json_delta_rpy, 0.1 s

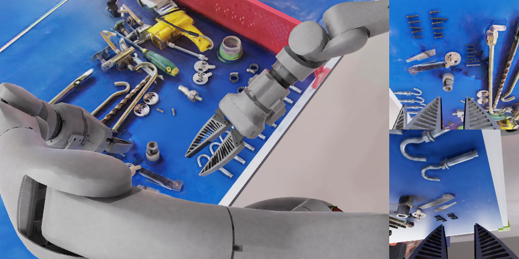R 443 138 95, 4 79 -61, -100 5 0, 45. L 561 259 134, 14 -54 -83, 97 25 0, 36. Camera -38 482 1055, 47 -33 -82, -57 -82 0

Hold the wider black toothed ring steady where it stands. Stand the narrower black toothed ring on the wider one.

{"done": true}
